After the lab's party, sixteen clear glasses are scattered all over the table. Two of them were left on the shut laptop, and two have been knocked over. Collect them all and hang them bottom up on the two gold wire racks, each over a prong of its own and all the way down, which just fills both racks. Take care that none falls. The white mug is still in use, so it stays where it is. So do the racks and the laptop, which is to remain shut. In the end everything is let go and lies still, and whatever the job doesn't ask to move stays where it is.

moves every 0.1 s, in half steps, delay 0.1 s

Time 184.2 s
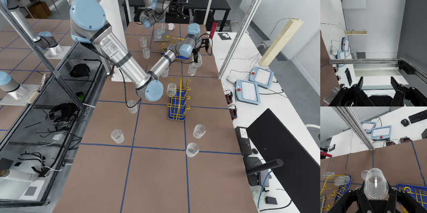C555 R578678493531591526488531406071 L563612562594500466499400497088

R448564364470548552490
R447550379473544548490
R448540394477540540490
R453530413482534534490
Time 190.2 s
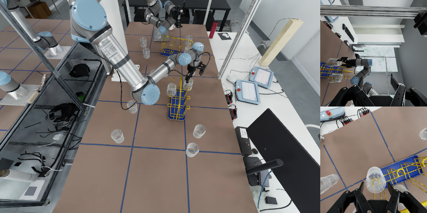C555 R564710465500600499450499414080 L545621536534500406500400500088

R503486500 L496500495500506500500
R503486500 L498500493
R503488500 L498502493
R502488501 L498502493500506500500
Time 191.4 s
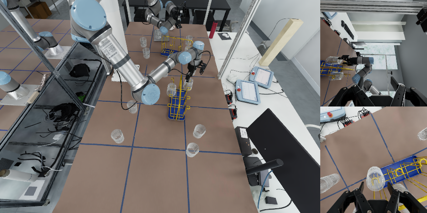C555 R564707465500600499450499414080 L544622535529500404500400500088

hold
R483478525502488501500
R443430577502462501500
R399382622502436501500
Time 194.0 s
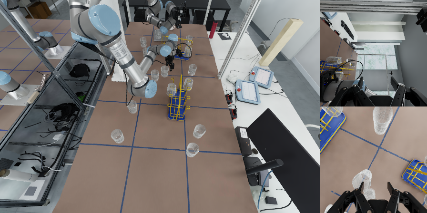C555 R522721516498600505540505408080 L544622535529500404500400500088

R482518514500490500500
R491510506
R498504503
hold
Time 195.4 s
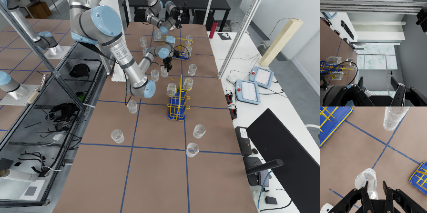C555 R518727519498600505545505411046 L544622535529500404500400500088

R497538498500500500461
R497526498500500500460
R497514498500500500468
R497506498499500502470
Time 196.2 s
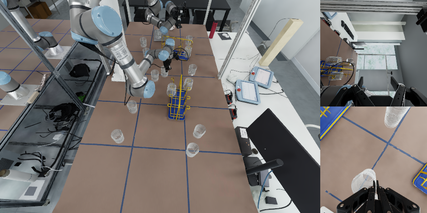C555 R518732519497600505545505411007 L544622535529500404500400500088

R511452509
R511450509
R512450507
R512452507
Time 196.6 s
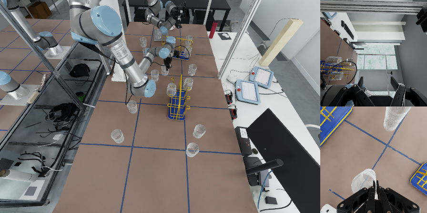C555 R519727520497600505545505411007 L544622535529500404500400500088

R512452507
R512452507
R511450509
R511450509
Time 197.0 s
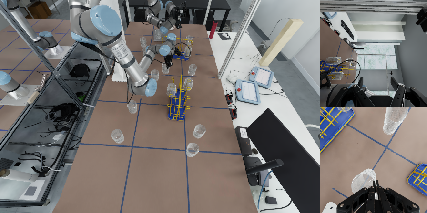C555 R520721521497600505545505411007 L544622535529500404500400500088

R511450509
R511450509
R512448507
R511452506
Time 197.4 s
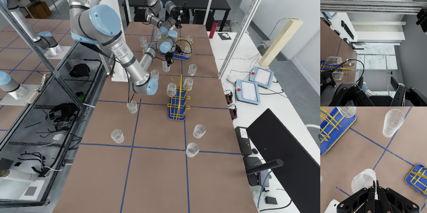C555 R522716522497600505545505411007 L544622535529500404500400500088

R508464503
R505474504
R503484502
R502490501
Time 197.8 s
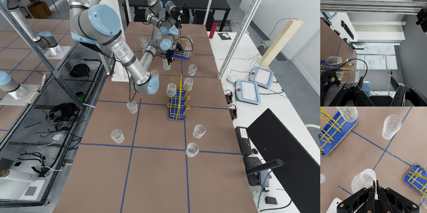C555 R523711523497600505545505411007 L544622535529500404500400500088

R502494501
hold
hold
hold
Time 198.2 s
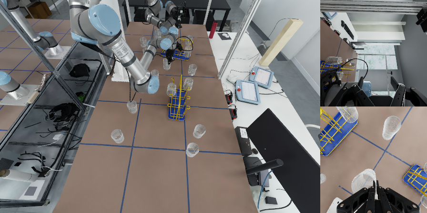C555 R523711523497600505545505411007 L544622535529500404500400500088

R498500499
R494500495501500506494
R487500487501502511494
R479500481504502518494
R471498472505502526494
R462494468507504533494
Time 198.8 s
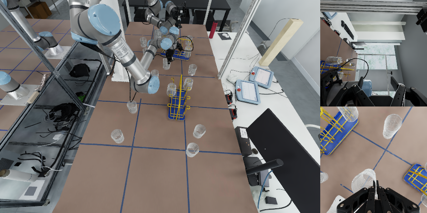C555 R522710522493600506545508411007 L544622535529500404500400500088

R457488464510506540494
R451478462512508547494
R447468464515510552494
R447456467520512556494
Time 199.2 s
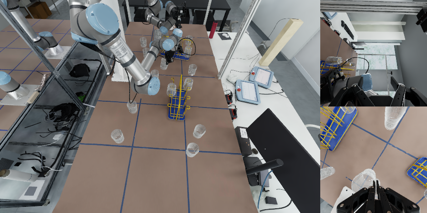C555 R517709519481598509542517411007 L544622535529500404500400500088

R450442469525516559494
R457426477531518562494
R466410482537522561494
R480394490541526562494
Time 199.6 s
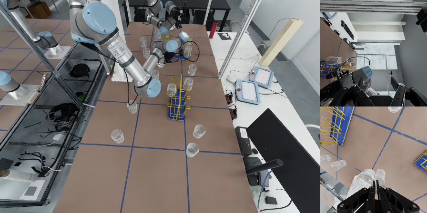C555 R511703515459589519532533411007 L544622535529500404500400500088

R495378496546532558494
R513366500550536556494
R532354504554540554494
R552346502557542551494
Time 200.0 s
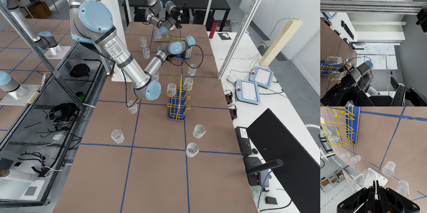C555 R509687515441569542508557418007 L544622535529500404500400500088

R570338501559546545494
R589336495560548541494
R606336490559550535494
R618338484558552529494
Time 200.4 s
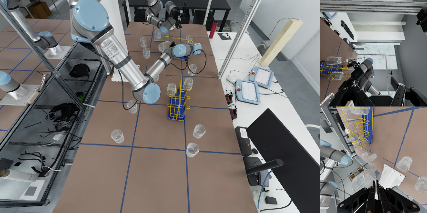C555 R514670515438547563485572432007 L544622535529500404500400500088

R624342477556552525494
R628352467554550521494
R626364461549548518494
R620376456545544514494
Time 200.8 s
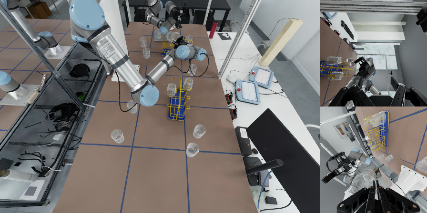C555 R530648513452519585461583460007 L544622535529500404500400500088

R611392454540540510494
R597410456532534507494
R579430460526528505494
R559450469518522503494
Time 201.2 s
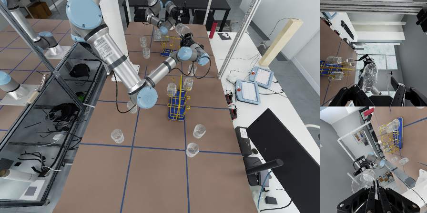C555 R541635509465503594453586479007 L544622535529500404500400500088

R537470478512514501494
R523486487506508502494
R512494491
R506498495
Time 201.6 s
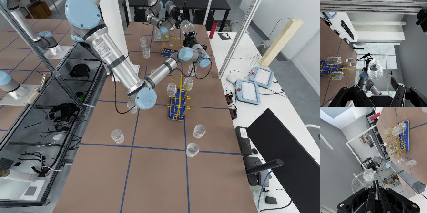C555 R548629506473496596451587490007 L544622535529500404500400500088

R504502495
R502504497
R502504497
R501504498
hold
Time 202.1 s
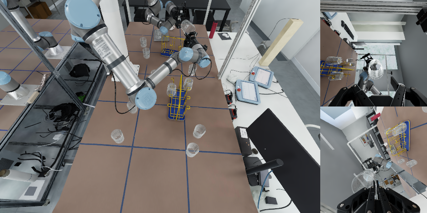C555 R549629505473495596450586491007 L544622535529500404500400500088

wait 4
R496500512 L501500496
R492500524 L502500491
R488500536 L504500488
R483496545 L504498485
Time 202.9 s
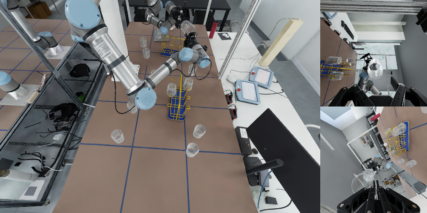C555 R549630506474495596450586491007 L544622535529500404500400500088

R483496545 L505498484
R482496547 L505500484
R482496547 L505500484
R483496545 L504500485
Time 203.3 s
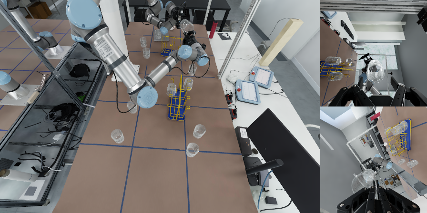C555 R547630511474495596450586490007 L545622533529500404500400500088

R484496543 L504500485
R486496542 L504500485
R485496539 L503500487
R488496529 L503500490
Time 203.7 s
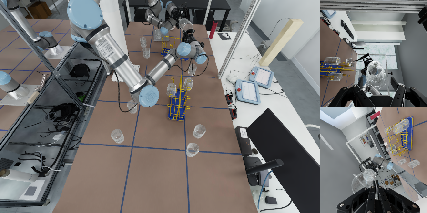C555 R546629515474495596450586490007 L545622532529500404500400500088

R491496521 L500500493
R494496511
R497498508 L500500497500500500493
R496498505 L500500500500500500493
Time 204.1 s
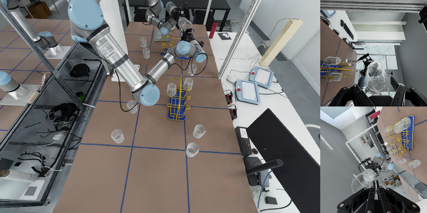C555 R545629518474495596450586490007 L546622531529500404500400500088

R496498505 L500500500500500500460
R498498503 L500500500500500500460
R498498503500500500540 L500500500500500500460
R499498502500500500540 L500500500500500500460
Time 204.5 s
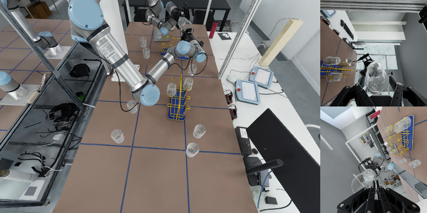C555 R544629518473495596450586491007 L546622531529500404500400499076

R502492491500500500540 L497492508500500500470
R505484484500500500540 L494484518500500500470
R508478473500500500540 L491476526500500500470
R512472464500500500540 L490470535
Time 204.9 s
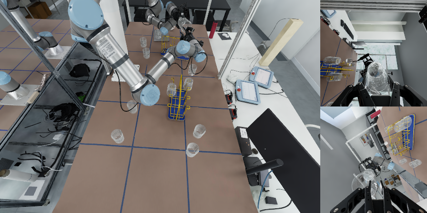C555 R544629519473495596450586491034 L545621531529500404500400499071

R513472460500500500540 L491468538
R511476466500500500540 L492472534
R509484474500502500532 L493480525
R506492482500502500518 L497486518
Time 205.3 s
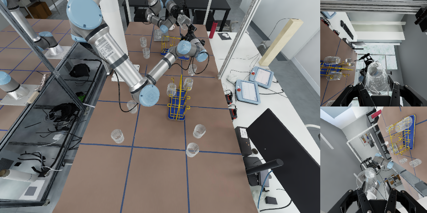C555 R545625515473495596450586491077 L544618535529500404500400499071

R504496488 L499492512
R504500491 L500496507
R503502492 L501498506
R505502494 L502498504
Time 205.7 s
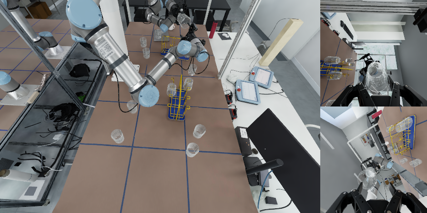C555 R546624513473494596450586491088 L544617536529500404500400499071

R504502495 L500498503
hold
hold
hold
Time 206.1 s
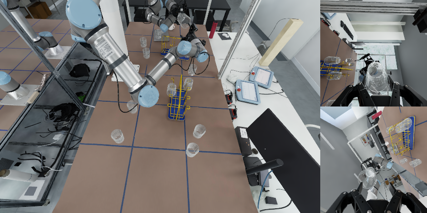C555 R546624513474495596450586491088 L544616536529500404500400499071

L503502500
L508510499503498502490
L517522498508496506490
L529536495516492509490
L542554494522488514490
L552568497529484518490
L560582501534480521490
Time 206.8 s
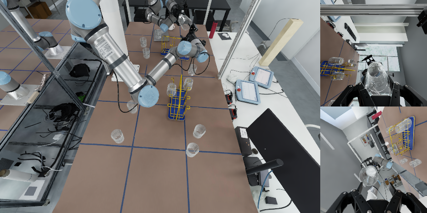C555 R546624513474495596450586491088 L546619536531505405502400496071

L566596506541478526490
L572608515545476530490
L573622526548472532490
L574630539553470536490
